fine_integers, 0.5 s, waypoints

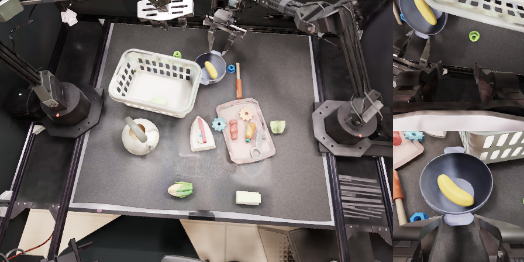R 260 -23 51, -65 26 -72, 37 93 0, 43. L 217 119 213, 32 -18 -93, 0 98 -19, 43. Camera -314 29 772, 34 1 -94, 6 -100 2
26041,-2267,5076,-4517,-23363,-1781,4281,21678,11947,21263,-393,28023,-2644,4317

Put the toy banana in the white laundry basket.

28868,-9489,15530,-10563,-21810,-4095,0,21701,11967,21279,-379,28019,-2644,4272
